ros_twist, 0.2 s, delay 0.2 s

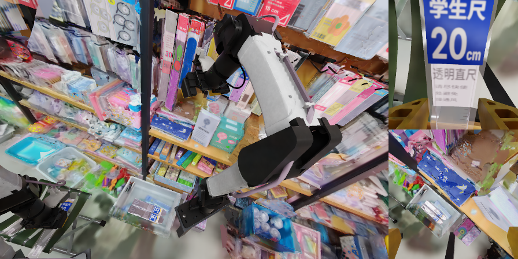R 279 -273 307, 47 1 -88, -1 -100 -1, 94. L 224 284 -204, -11 -3 -99, -44 -90 7, 42. Camera -73 3 563, 54 -47 -69, -45 -86 23

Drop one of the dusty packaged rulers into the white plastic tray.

right_twist: {linear: {x: 0.000, y: 0.000, z: 0.000}, angular: {x: 0.00, y: 0.00, z: 0.00}}
right_gripper: {position: 0.094}
left_twist: {linear: {x: -0.024, y: -0.258, z: -0.006}, angular: {x: 0.00, y: 0.03, z: 0.76}}
left_gripper: {position: 0.036}
